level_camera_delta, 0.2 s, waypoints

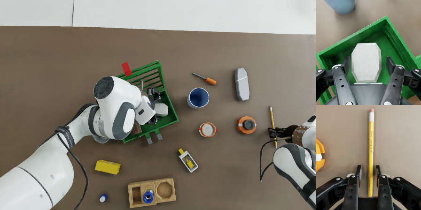R 514 861 27, -1 99 17, 100 0 7, 28. L 27 848 110, 48 88 -7, -14 -1 -99, 72. Camera 875, 2 99 15, 100 -2 0

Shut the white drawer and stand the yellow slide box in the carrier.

R500473495500500499499 L487474502499499500501
